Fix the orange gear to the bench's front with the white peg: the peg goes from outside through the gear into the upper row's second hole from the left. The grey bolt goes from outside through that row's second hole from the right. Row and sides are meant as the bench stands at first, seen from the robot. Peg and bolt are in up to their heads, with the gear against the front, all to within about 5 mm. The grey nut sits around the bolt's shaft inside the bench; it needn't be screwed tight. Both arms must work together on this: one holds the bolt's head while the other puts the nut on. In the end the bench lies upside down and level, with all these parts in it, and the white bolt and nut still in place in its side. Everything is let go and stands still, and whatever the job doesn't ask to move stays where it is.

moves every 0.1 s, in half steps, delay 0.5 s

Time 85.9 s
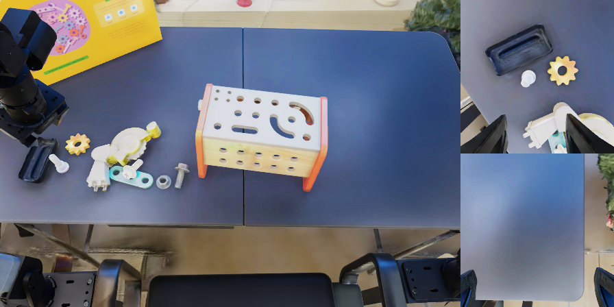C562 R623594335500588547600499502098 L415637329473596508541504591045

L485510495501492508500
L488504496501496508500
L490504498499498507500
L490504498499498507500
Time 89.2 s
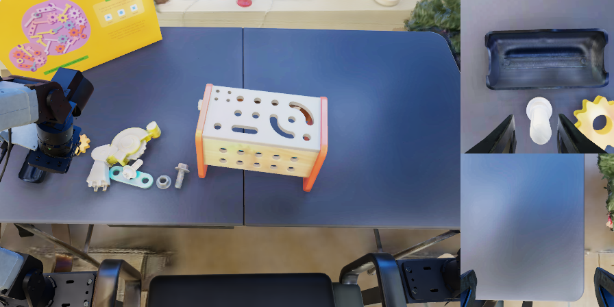C562 R623594335500588547600499502098 L409659327460591505512500599037

hold
hold
R500500500500500500460 L501498502502500499494
R500500500500500500460 L501498502502500499494
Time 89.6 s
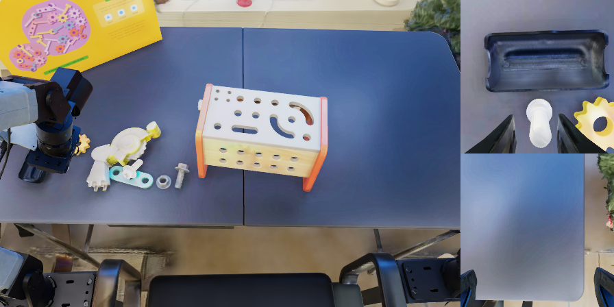C562 R623594335500588547600499502098 L409659327460591504513501599037

R500500500500500500465 L500498500502500499488
R500500500500500500483 L500498500500500500488
R500500500500500500493 L500498500500500500488
L500498500500500500489
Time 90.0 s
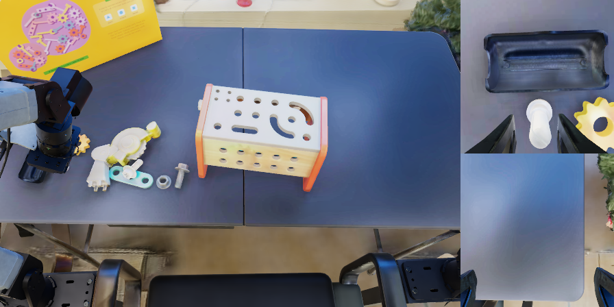C562 R623594335500588547600499502077 L408659327460591505513501599034

L500498500500500500491
L500498500500500500493
L500498500502500499493
L501498502502500499495
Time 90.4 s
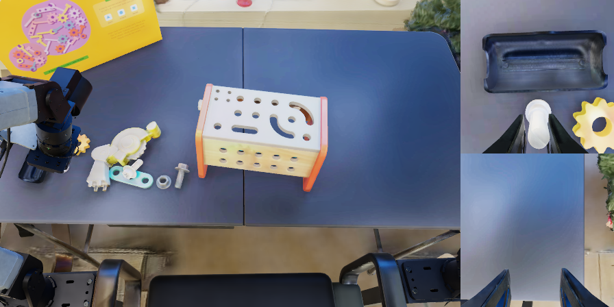C562 R623594335500588547600499502043 L408659327460591505513501599017

L500498500500500500504
R472506522505488502500
R445510545512478504500
R404520566516462508500
